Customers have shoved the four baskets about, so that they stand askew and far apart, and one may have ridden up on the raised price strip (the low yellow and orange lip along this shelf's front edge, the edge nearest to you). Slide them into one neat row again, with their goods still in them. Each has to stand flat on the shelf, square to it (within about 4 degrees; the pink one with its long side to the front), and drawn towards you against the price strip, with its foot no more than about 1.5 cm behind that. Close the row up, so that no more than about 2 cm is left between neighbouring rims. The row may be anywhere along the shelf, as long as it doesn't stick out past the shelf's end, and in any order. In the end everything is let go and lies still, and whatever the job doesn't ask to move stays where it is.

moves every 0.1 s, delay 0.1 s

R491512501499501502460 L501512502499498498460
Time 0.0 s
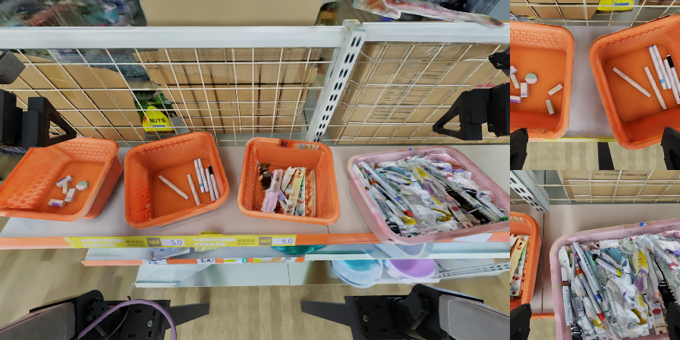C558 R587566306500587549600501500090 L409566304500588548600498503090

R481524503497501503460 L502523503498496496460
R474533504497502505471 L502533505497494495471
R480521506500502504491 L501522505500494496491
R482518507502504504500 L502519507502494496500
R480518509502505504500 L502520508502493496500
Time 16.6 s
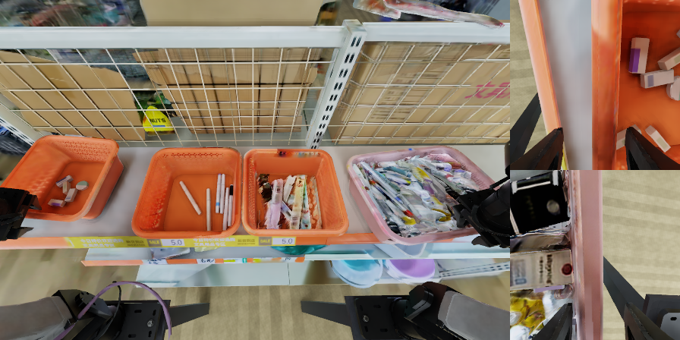C558 R613614274524596489513485402034 L364622287479595522506479598041

R501500503 L497501505
L499501504
L500502503
R500499500501501500472 L500502502500500501464
R500499500501501500472 L500502500500500500464
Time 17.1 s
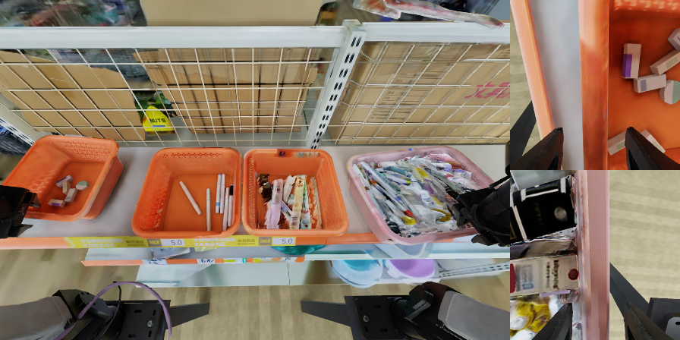C558 R614614275525596490513486402019 L363622288478595523508478597023

R500499500501500500487 L500501500500500500483
R500499500501500500492 L500501500500500500491
R500499500501500500492 L500501500500500500491
R500499500501500500492 L500501500500500500491
R498497504 L502500499
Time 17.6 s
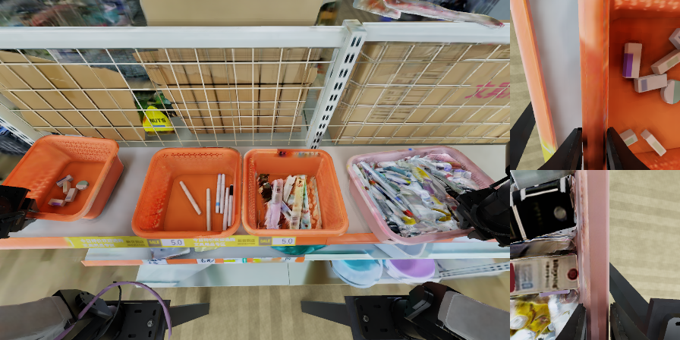C558 R614614275525596491514487402015 L363622288478595523508478597015

R497495508 L504500498
R494496514500502500490 L509500495500498500490
R492496520500503500490 L514500493
R489497525501505500490 L519500491499497500490
R488499528502505500490 L521500490498498499490
R488499530502504500490 L522500488498497499490
R488497530502504499490 L522500486498497499490
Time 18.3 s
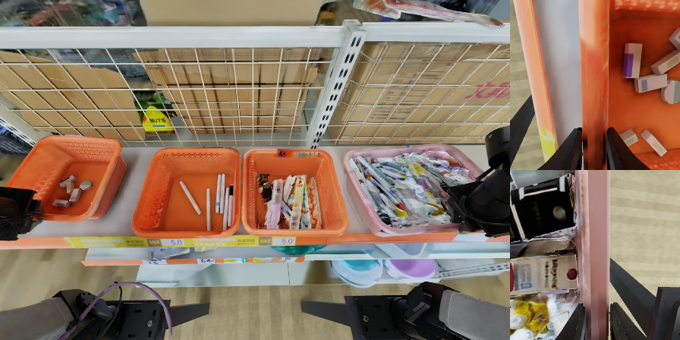C558 R609614280524596487507484401015 L368622287477594525505476597015

R488497527503503499490 L524500484497496500490
R487498524504503498490 L525500484497496499490
R487502517506502498490 L525500484497496499490
R487506513508501498490 L524499484497496499490
R487511508510500498490 L524499485497496499490
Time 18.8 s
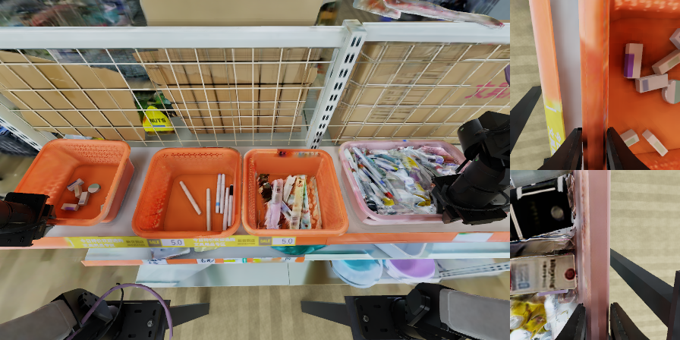C558 R605615284524596487501486401015 L376622284476594524502476597015

R486513505512499499490 L524499486497496499490
R486510504511498499490 L523499487497497500490
R485506502509497499490 L523499487498497500490
R485501497506496499490 L521499487498497500490
R485499492503495500490 L518499486498497500490
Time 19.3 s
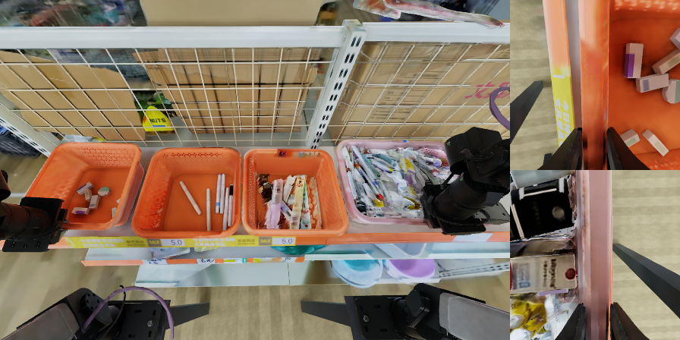C558 R601620283526597497497498400015 L385622282475594523501476597015

R487499485500495501490 L514499486497497500490
R488499480498496502490 L510499486498497500490
R489499479496496503490 L507499487498498500490
R490499478495496503490 L504499487
R492499478494497503490 L503499488
